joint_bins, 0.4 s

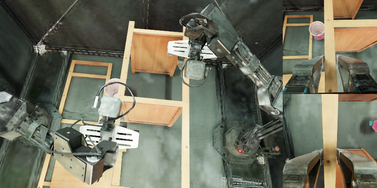R joints -33 7 -30 4 116 -120, 186 -158 338, -7 -1 -100, 1 100 -1, 21. L joints -22 19 -39 41 116 -94, -28 52 337, 62 -4 -78, -4 -100 2, 19. Camera -155 -27 890, 38 2 -93, 9 -100 1

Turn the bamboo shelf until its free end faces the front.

128 128 129 128 127 127 0 129 127 130 126 126 126 0
